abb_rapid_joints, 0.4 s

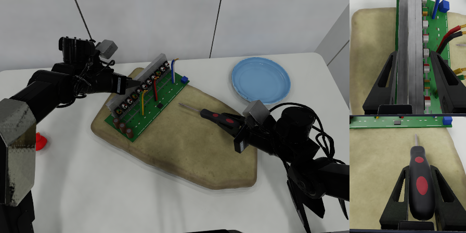R joints 19 92 -28 -43 26 -10, 329 -140 120, 65 68 -33, 73 -69 1, 26. L joints -17 125 -101 20 -33 0, 477 97 111, 42 -69 -60, -61 -70 38, 42. Camera 62 6 646, 48 -4 -88, -7 -100 0
T_ROB_R: MoveAbsJ [19.0,92.5,-28.0,-43.4,25.9,-10.3], vmax, fine, tool0;
T_ROB_R: g_MoveTo 26.5;
T_ROB_L: MoveAbsJ [-16.8,124.9,-101.5,20.2,-32.9,-0.2], vmax, fine, tool0;
T_ROB_L: g_MoveTo 42.3;

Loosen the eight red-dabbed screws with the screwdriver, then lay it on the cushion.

T_ROB_R: MoveAbsJ [18.0,95.6,-22.7,-51.0,26.9,-10.7], vmax, fine, tool0;
T_ROB_R: g_MoveTo 21.9;
T_ROB_L: MoveAbsJ [-12.5,119.3,-107.4,28.1,-35.9,2.0], vmax, fine, tool0;
T_ROB_L: g_MoveTo 49.6;
